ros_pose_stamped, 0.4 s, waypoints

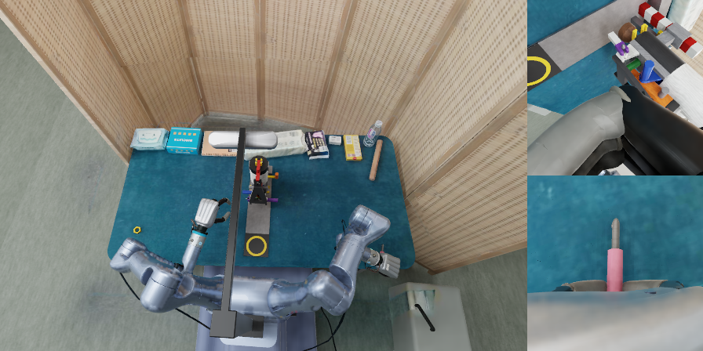R 194 -544 39, 45 -5 -89, -23 -97 -7, 14, tips -9 104 113, -23 115 143, -29 85 92, -45 83 82, -60 78 70. L 330 113 215, 37 -73 -57, 80 -5 59, 30, tips -2 93 115, 16 118 144, 19 65 66, 34 65 59, 50 71 53. Camera -83 -48 1322, 46 2 -89, 5 -100 0
right_pose: {position: {x: 0.1943, y: -0.5443, z: 0.0387}, orientation: {x: -0.965, y: 0.123, z: -0.231, w: 0.005}}
right_gripper: {position: 0.0141}
right_thumb: {thumb_x: -0.0085, thumb_y: 0.1044, thumb_z: 0.1127}
right_index: {index_x: -0.0227, index_y: 0.1145, index_z: 0.1427}
right_middle: {middle_x: -0.0295, middle_y: 0.0848, middle_z: 0.0920}
right_ring: {ring_x: -0.0450, ring_y: 0.0828, ring_z: 0.0821}
right_little: {little_x: -0.0600, little_y: 0.0781, little_z: 0.0702}
left_pose: {position: {x: 0.3300, y: 0.1125, z: 0.2150}, orientation: {x: 0.721, y: 0.514, z: -0.070, w: 0.460}}
left_gripper: {position: 0.0300}
left_thumb: {thumb_x: -0.0022, thumb_y: 0.0929, thumb_z: 0.1153}
left_index: {index_x: 0.0160, index_y: 0.1182, index_z: 0.1437}
left_middle: {middle_x: 0.0187, middle_y: 0.0651, middle_z: 0.0662}
left_ring: {ring_x: 0.0338, ring_y: 0.0654, ring_z: 0.0591}
left_little: {little_x: 0.0500, little_y: 0.0712, little_z: 0.0533}

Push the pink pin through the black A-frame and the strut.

right_pose: {position: {x: 0.2662, y: -0.4762, z: 0.0848}, orientation: {x: -0.945, y: -0.054, z: -0.291, w: 0.137}}
right_gripper: {position: 0.0000}
right_index: {index_x: -0.0227, index_y: 0.1145, index_z: 0.1426}
right_little: {little_x: -0.0601, little_y: 0.0781, little_z: 0.0703}
left_pose: {position: {x: 0.3489, y: 0.1157, z: 0.2219}, orientation: {x: 0.668, y: 0.567, z: -0.276, w: 0.396}}
left_gripper: {position: 0.0348}
left_thumb: {thumb_x: -0.0023, thumb_y: 0.0933, thumb_z: 0.1146}
left_index: {index_x: 0.0160, index_y: 0.1176, index_z: 0.1435}
left_middle: {middle_x: 0.0186, middle_y: 0.0651, middle_z: 0.0661}
left_little: {little_x: 0.0499, little_y: 0.0713, little_z: 0.0532}
